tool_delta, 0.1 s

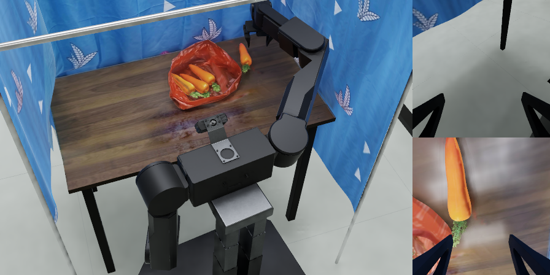R 204 1290 1610, 1 100 0, 100 -1 9, 69. L -68 1625 1286, 23 53 82, 93 13 -34, 99. Base. Camera 1400, 0 76 66, 100 0 0

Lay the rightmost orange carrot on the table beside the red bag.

R500500500500500500501 L500500500500500500500 B510498503
